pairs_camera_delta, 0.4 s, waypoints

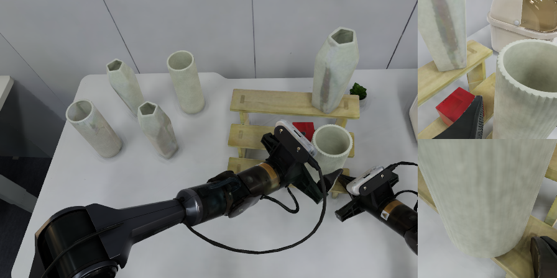R 327 101 817, -38 -37 85, 84 -53 14, 0. L 218 32 680, 82 -29 50, 54 68 -49, 99. Camera 862, -14 -50 -86

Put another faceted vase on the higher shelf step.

R: position x=+11 y=+24 z=+14 rotation rx=-5.5 ry=+2.4 rz=+0.5 | L: position x=-78 y=+5 z=-1 rotation rx=-1.3 ry=-3.3 rz=-3.4 grip=+1
